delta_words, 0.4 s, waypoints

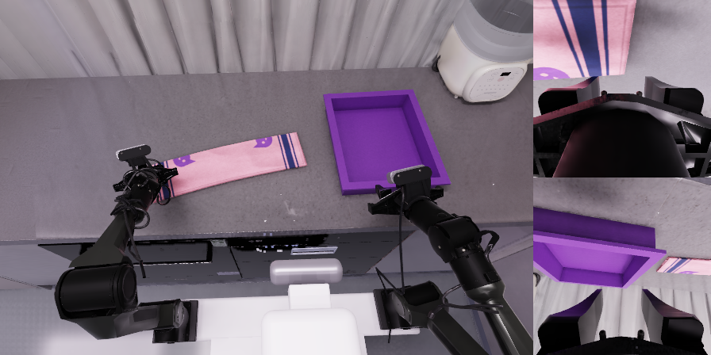R 284 655 342, -14 63 76, -97 6 -23, 45. L -355 754 439, -33 74 59, -92 -11 -38, 49. Camera 817, -2 87 50, 100 2 0

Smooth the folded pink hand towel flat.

R left 8 up 5 away 13 tipaway 2 cw 1 tipleft 4 open 1 L left 2 down 17 near 1 tipnear 1 cw 1 tipleft 2 open 1
